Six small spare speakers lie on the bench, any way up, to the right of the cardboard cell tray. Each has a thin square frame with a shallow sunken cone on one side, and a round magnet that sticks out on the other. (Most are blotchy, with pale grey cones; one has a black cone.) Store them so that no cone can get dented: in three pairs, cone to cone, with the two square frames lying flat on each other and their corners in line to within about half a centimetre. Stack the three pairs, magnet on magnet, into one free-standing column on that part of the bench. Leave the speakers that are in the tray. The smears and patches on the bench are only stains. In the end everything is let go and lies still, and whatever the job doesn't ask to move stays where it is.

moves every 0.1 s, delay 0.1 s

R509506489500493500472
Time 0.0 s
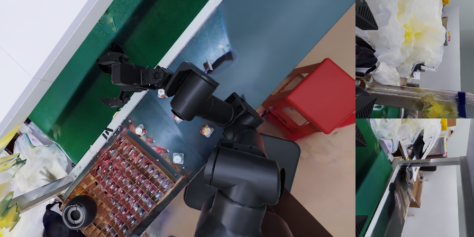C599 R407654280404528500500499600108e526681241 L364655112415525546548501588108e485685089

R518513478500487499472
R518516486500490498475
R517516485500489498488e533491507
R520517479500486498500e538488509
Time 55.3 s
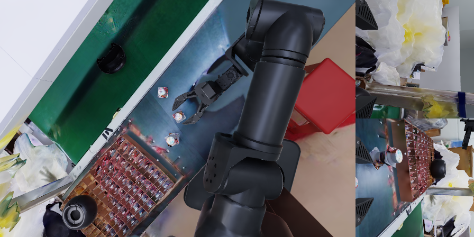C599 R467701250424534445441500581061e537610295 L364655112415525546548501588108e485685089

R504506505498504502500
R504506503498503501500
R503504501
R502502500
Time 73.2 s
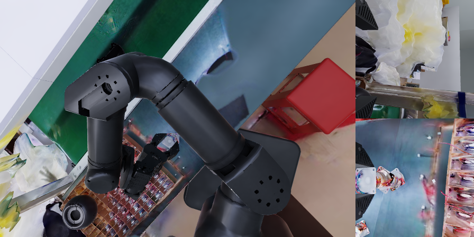C599 R462691229518594527417500556044e463591270 L364655112415525546548501588108e485685089

Re499496497
hold
hold
hold
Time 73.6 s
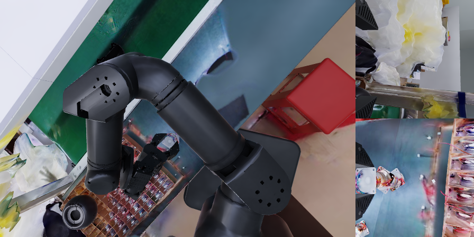C599 R462691228519594527417500556044e463590270 L364655112415525546548501588108e485685089

R500501500500500500518
R500501500500500500518
R500501500500500500516
R501500500500500500507
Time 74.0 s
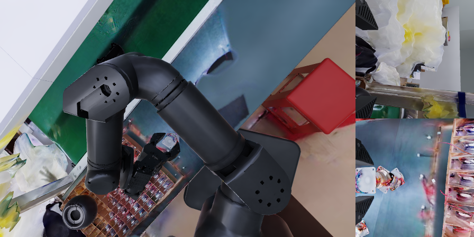C599 R462691228518594527417500556057e463590270 L364655112415525546548501588108e485685089

hold
hold
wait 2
R499486502499500500500
R498472504498500501500
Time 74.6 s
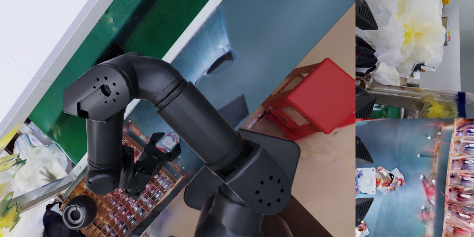C599 R463690229519594527417500556061e464589271 L364655112415525546548501588108e485685089

R492478517496500504500
R489490529495500504500
R491496532495501503500e533511531
R491505530495501503500e530518528
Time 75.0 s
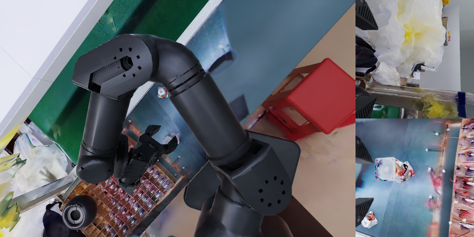C599 R460684237515596522417500556061e474589279 L364655112415525546548501588108e485685089

R490511531495500504500
R493516529494500503500
R493518527494500503500
R492519528495500504500
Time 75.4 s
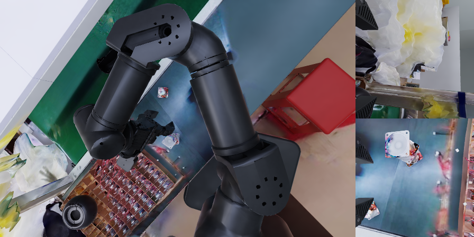C599 R456689249511598515417500556061e487596289 L364655112415525546548501588108e485685089

R493521528495500503500
R500513515497500501500
R499513516497500502500
R494518524496500503500e535505509
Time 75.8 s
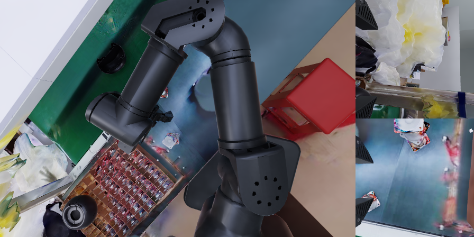C599 R453695259506599510417500555061e499601295 L364655112415525546548501588108e485685089

R498519527496501502500e537506507
R500512519
R499509515497501501500
R496508516497500502500
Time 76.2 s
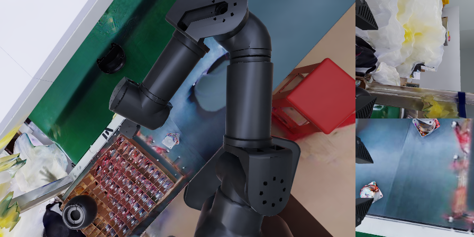C599 R450701268503600505416500555061e511604297 L364655112415525546548501588108e485685089

R498508516
R498506512498501500500
R498505511
R499504510499501501500
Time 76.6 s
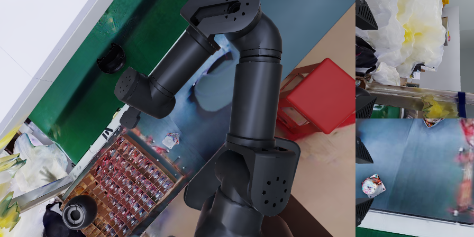C599 R449704272502600502417500555061e517607297 L364655112415525546548501588108e485685089

R498504508
R498504507499501501500
R499503508
R500503508499501500500
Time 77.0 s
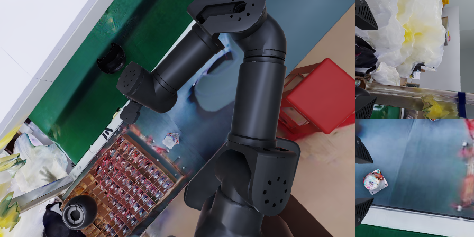C599 R449705275500600501417500555061e519609297 L364655112415525546548501588108e485685089

R499502505
R499501502
hold
hold
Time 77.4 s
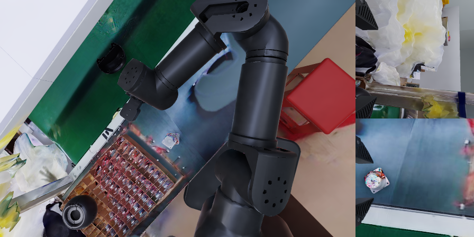C599 R448706276500600500417500556061e520609297 L364655112415525546548501588108e485685089

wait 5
R501507501
R501513501
R502514500
R502512500
